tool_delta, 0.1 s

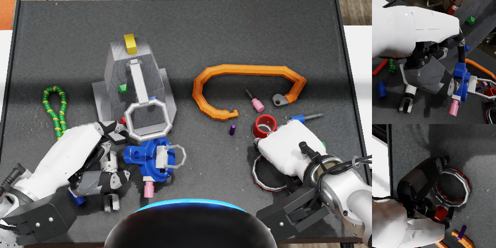R 177 849 305, 1 100 1, -51 0 86, 87, tips 6 47 184, -4 153 180, -14 82 116, -32 84 115, -51 89 116. L -55 731 284, 90 41 14, 3 25 -97, 26, tips -2 -79 182, -12 -122 179, -21 -81 116, -38 -83 114, -56 -87 113. Camera 861, 3 91 42, 100 -3 0

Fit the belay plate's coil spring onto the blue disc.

R504499502501501499505t500501500i500500500m500500500 L500500500500500500474t500500500i500500500
